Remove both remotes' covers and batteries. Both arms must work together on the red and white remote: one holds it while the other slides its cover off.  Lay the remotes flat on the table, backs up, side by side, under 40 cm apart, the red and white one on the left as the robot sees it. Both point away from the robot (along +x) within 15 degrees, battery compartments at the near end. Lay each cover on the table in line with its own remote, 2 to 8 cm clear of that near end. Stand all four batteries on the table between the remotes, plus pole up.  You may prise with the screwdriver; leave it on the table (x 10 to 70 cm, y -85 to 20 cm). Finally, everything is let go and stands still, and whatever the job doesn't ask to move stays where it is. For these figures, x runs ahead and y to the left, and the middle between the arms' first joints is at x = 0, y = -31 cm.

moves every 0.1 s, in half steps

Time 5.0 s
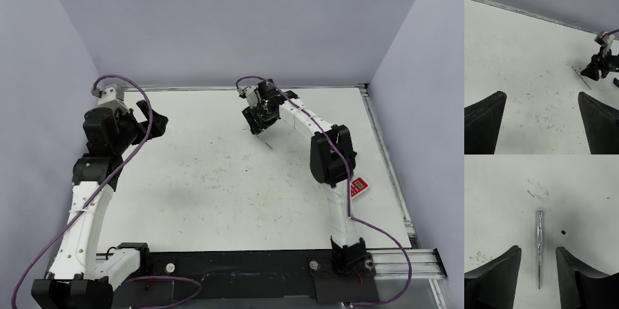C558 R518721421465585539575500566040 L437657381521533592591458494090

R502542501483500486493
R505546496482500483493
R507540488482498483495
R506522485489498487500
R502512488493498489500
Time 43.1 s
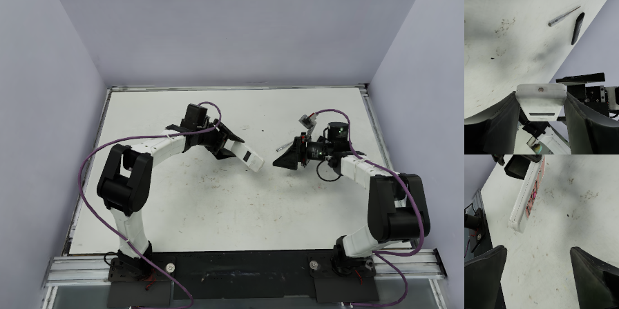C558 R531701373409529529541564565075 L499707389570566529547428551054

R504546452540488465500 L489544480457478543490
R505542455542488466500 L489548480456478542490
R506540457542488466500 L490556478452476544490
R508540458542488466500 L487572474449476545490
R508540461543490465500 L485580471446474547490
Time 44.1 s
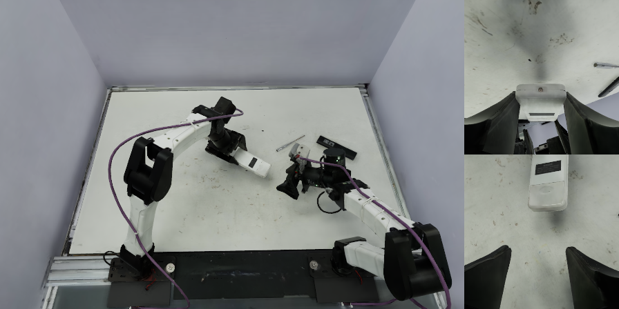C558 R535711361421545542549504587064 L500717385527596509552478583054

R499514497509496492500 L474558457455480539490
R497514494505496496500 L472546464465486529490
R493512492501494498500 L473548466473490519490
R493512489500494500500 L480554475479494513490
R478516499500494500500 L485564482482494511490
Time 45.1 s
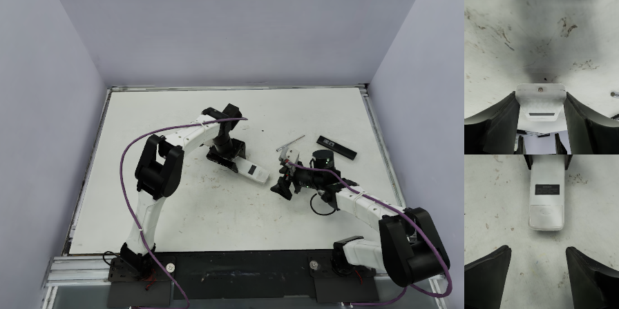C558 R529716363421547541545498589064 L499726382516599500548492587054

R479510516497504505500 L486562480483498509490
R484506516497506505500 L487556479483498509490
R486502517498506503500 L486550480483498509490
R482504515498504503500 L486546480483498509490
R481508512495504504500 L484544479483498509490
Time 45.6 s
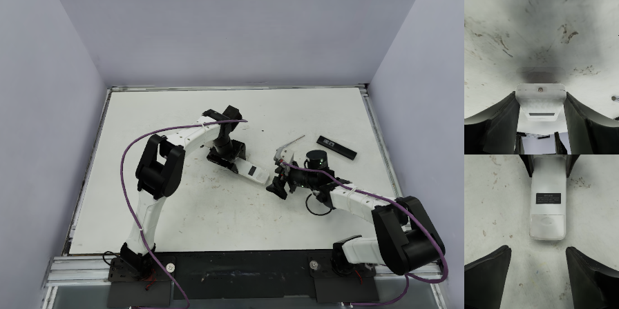C558 R526718364421547541545498589064 L499728382517599500548492587054

R482504515497504505500 L485544478483498509490
R481502517497504505500 L487540479483498509490
R485498514498504503500 L489526482487498506490
R489496515498504503500 L491510488493498505490
R492490514498504503500 L492506491495500504490
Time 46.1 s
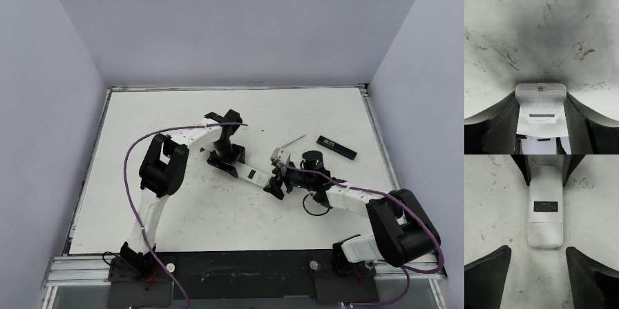C558 R525720365422547541546499589064 L499733381515599495547497588054

R495490513500504504500 L493504492
R495490513498504503500 L494504494
R493490512497504505500 L493504496
R494492510 L493504496
R494490510 L495504497
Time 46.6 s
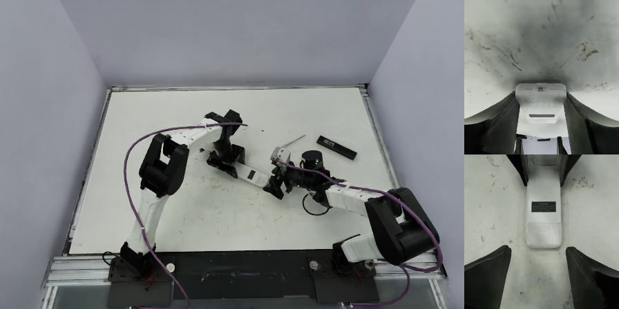C558 R524720365422547541547501588064 L498733380514599494547498588054

R497488510 L496504495
R498490508 L496504495
R498494503 L497502498
L497504498
L497502498
L497502498
L497502498
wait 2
R496512502
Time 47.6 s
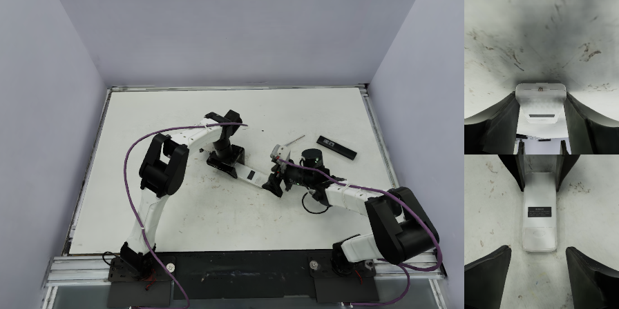C558 R524719366421545542548501588064 L498733380514599494547499588054

R493522505
R490530506
R489530503
R492518502
R497516501
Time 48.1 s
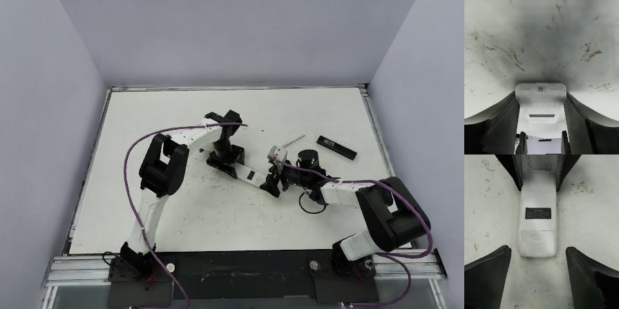C558 R522722368421545541547501588064 L498733380514599494547499588054

R499520497
R500528496
R502534492
R503532490
R505526487
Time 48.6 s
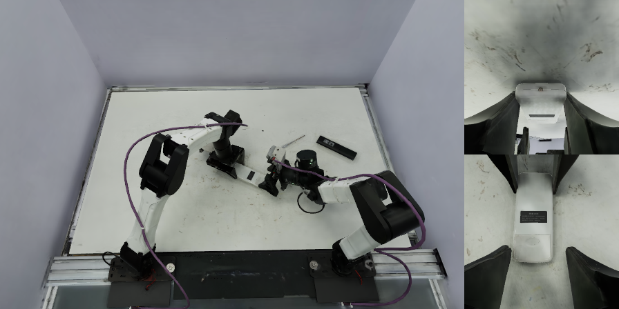C558 R521724370421544542547500588064 L498733380514599493547499588054

R506522485
R505520482
R506522481495502497500
R507524479495502497500
R508522482495502497500
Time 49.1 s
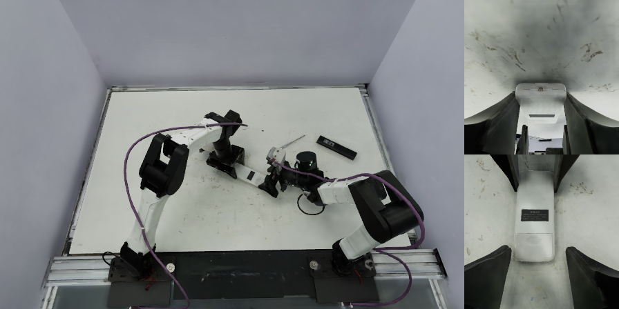C558 R521725369421544542547500588064 L498733380513599493547499588054

R506514490
R502506497
hold
hold
R501502498498500499470
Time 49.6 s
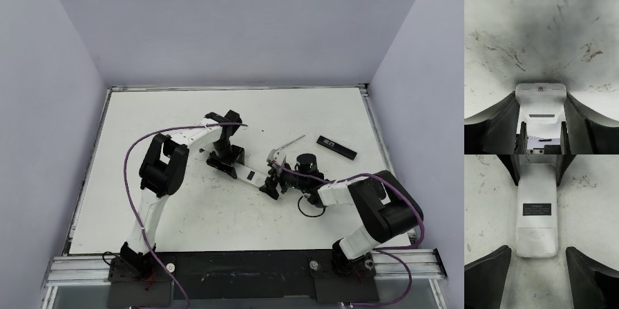C558 R522726368422545543548500588060 L498733380513599493547499588054

R500500500500500500470
R500500500500500500479
R502500501501500498486
R502500501501500498486
R502500504501500498486
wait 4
R502500501501500498514
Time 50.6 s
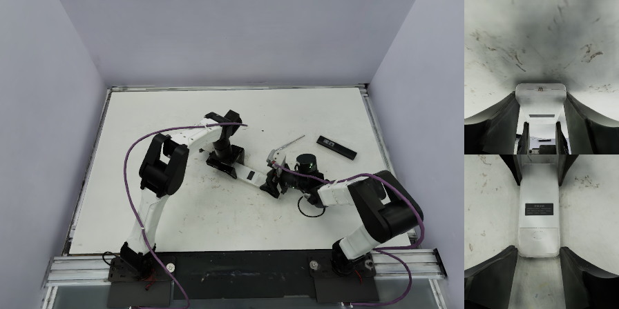C558 R521726367421545542547501588049 L498733380513599493547500588054

R502500501501500498511
R502500501500500500509
hold
hold
hold
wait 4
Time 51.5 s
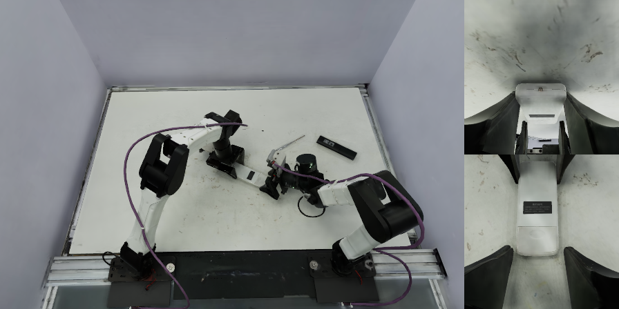C558 R522727367422546542548500588060 L498733380513599493547499588054

hold
hold
hold
R497498501
R496498502
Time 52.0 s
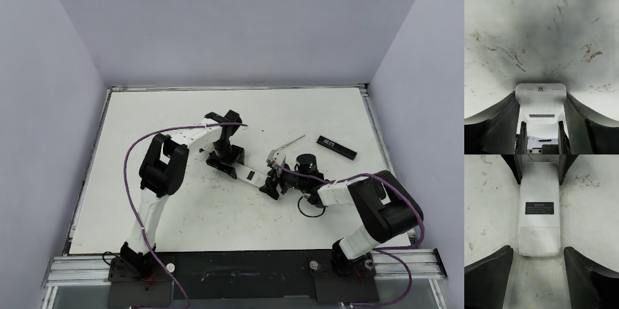C558 R522727367421546542547501588060 L498733380513599493547499588054

R496498502
R498498503
R497498505
R497498505
R497498505
R497498505
R497496505
R499496506
R499494506
R499496506
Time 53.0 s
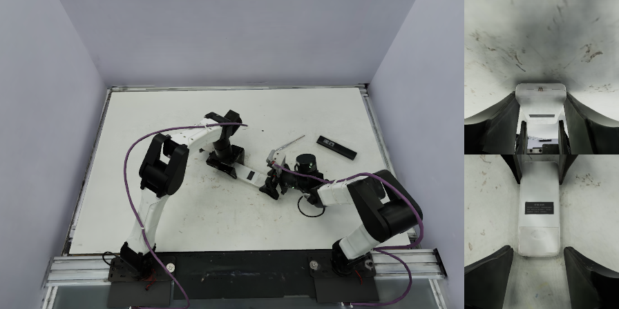C558 R521727367421546541547501588060 L498733380513599493547499588054

R498496503
hold
hold
hold
R500500500501502498475
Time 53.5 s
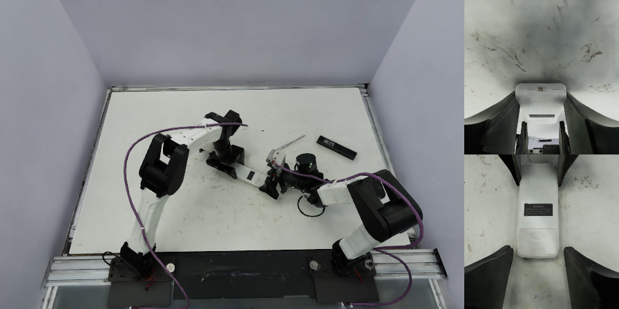C558 R521727368421545542547501588056 L498733380513599493547499588054

R500500500501502498475
R502500501501502498482
R502500501501500498484
R500500500501500498484
R500500500501500498484
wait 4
R505502499 L496504502
R512504495 L493508505
R516506493 L489508507
R520508489 L486510508
R526508487 L486510508
R529510485 L486510508
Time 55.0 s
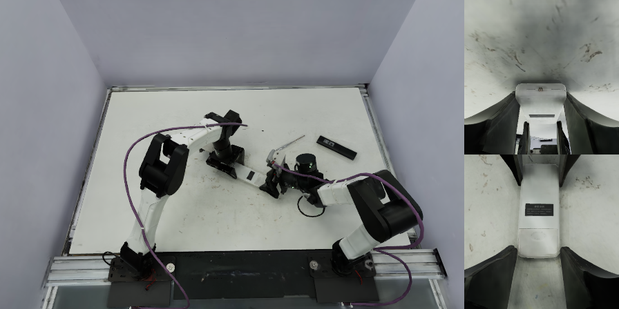C558 R521726367421545541546501589050 L498733380514599494548499587054

R528512484 L486510508
R527512485 L486510508
R526512487 L485510510499494502490
R527512490 L485510510499494502490
R527512490 L485510510499494502490
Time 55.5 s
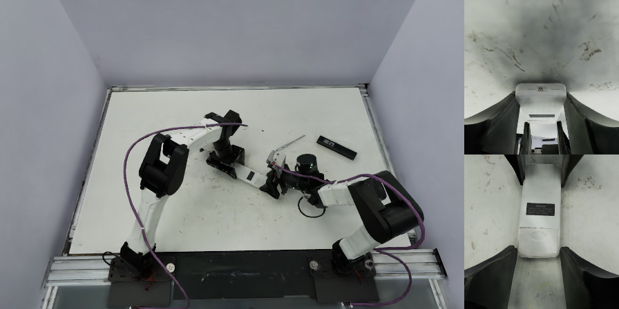C558 R521726367420544540545500589050 L498733380514599494550498587054

R527512490 L485510510498492503490
R522514490 L485510510498492503490
R518514492495504497490 L480510511497492505490
R515516495493506496490 L477512512499490506490
R512516495493506496490 L474512513499490506490
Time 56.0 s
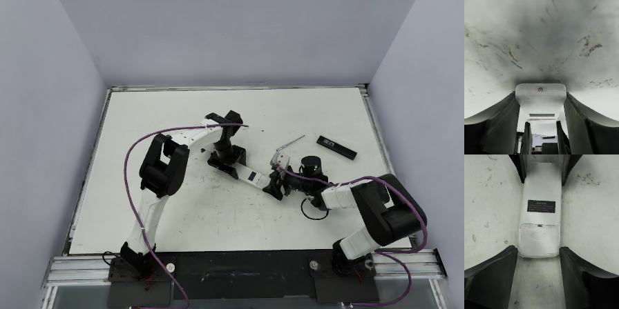C558 R524726365420543541545499589049 L499733379516599494550498587054

R505512499493504496490 L474510513499492506490
R501512498495502497490 L477510512499494506490
R498510496 L478510510499494506490
R498510496 L478510510499494506490
R496508495 L478510510499496506490
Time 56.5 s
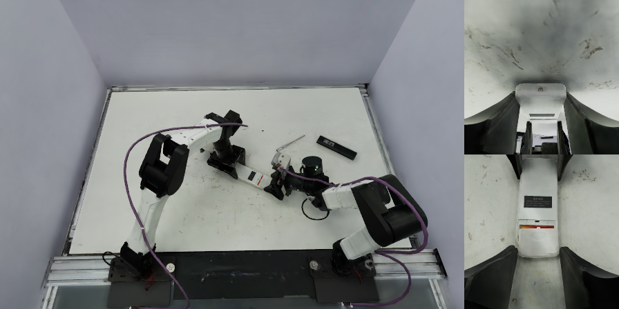C558 R525726366421544543547499588049 L499733379516599493549498587054

R496508495 L481510510499496506490
R498508496 L481510510499496506490
R498508496 L481510510500496504490
R498508496 L481510510500496504490
R498508496 L481510510500496504490
R499508495 L481510510500496504490
R499508495 L482510508
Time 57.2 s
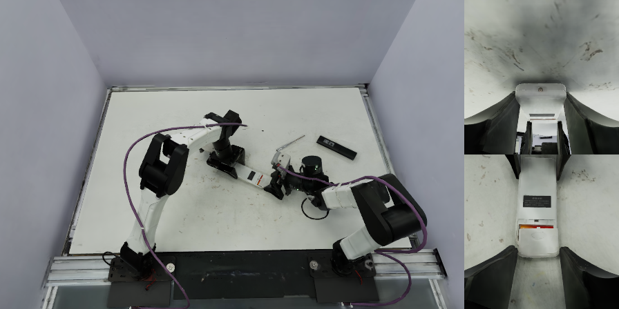C558 R525727366421544543547499588049 L498733380516599493548499588054

R499508493 L483510509
R499508493 L483510509
R499506493 L483510509
R499506493 L483510509
R499506493 L483510509
R501506494 L483510509
R501506494 L483510509
R501506494 L483510509
R500502496 L488508505
R501498498 L494506503
R500492500 L497504501
R500492500 L500504500
R500492500 L500504500
R500492500 L499504502
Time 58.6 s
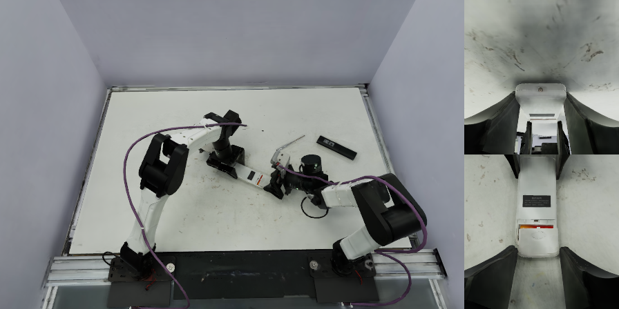C558 R525727367421545542547500588049 L498733380515599493548499588054

R500492500 L499504502
R500492500 L499504502
R500492500 L499504502
R500492500 L499504502
R500492500 L499504502
R501492498 L499504502
R501492498 L499504502
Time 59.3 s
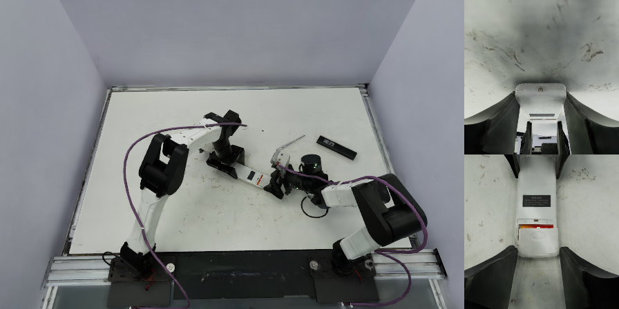C558 R525727367422546542547500588049 L498733380515599493547499588054

R500492500
R498494499 L499504502
R497494501 L499504502
R497494501
R497494501 L499504502
R499494502 L499504502
R499494502
R499496502
R499496502
R499496502
R499496502
R499496502502500501515 L499504502
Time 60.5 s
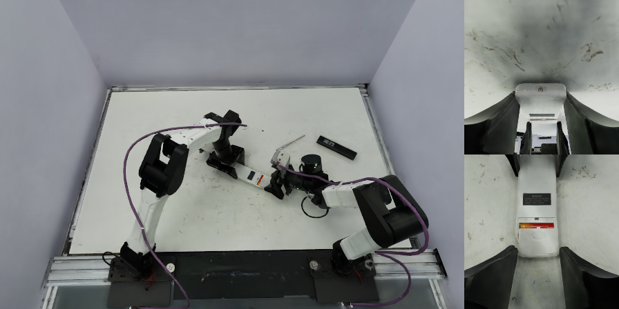C558 R525727366422546542548500588050 L498733380515599493547499588054

R499496502502500501515
R499496502502500501513 L499504502
R496486511507500504500
R494482515511500504500 L499504502
R492482514511498504500 L499504502
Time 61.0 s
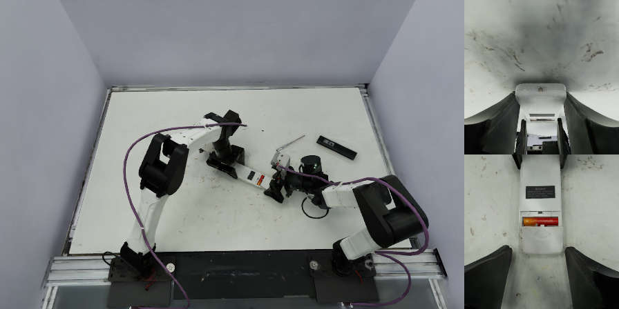C558 R526728365423549540548503588063 L498733380515599493547499588054

R493482512510498503500
R496486511508500502500 L499504502
R498490508506500501500 L499504502
R496490507
R497494505
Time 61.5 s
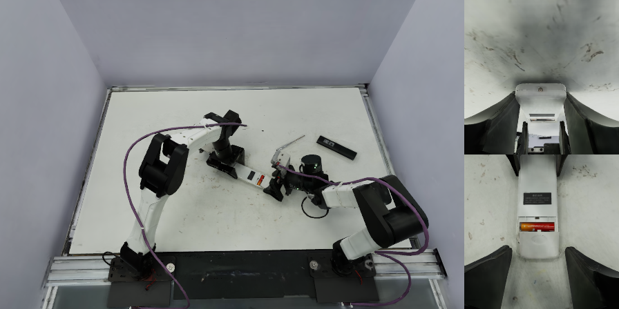C558 R525727366422546542548501588063 L498733380515599493547499588054

R498496503 L499504502
hold
hold
L499504502
hold
L499504502
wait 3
R493500501 L499504502
R487502502
R487502502
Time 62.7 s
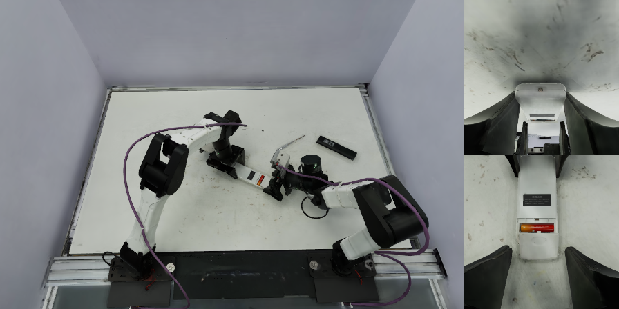C558 R525726366422546542548500588063 L498733380515599493547499588054

R485504503
R483506506
R485506505
R490508506 L499504502
R494508506
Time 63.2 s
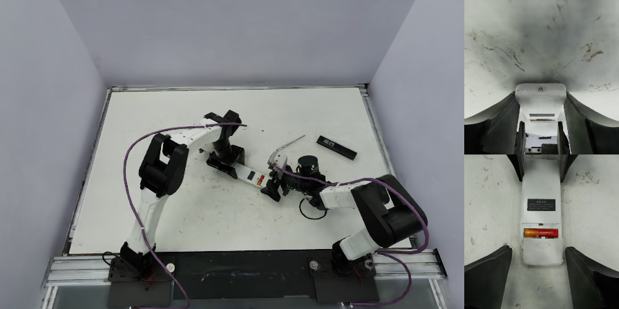C558 R523726366422546543547499588063 L498733380515599493547499588054

R496506507
R494508506 L499504502
R495508504
R495506504
R496502502
